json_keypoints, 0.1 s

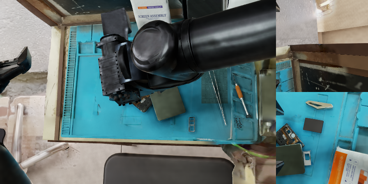R 274 -37 48, -1 4 -100, 20 -98 -4, 81. L 359 234 150, 81 -9 -57, -11 -99 -1, 107. Camera 145 -197 726, 18 23 -96, 3 -97 -23
{"right": {"points": [275.1, -41.9, 167.6, 263.4, 12.0, 49.6, 283.7, -86.9, 45.7]}, "left": {"points": [261.0, 244.4, 218.6, 351.7, 171.2, 149.2, 365.7, 297.0, 150.1]}}

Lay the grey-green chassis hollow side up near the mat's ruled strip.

{"right": {"points": [264.5, -68.9, 164.7, 250.6, -14.0, 47.2, 275.5, -113.1, 42.4]}}
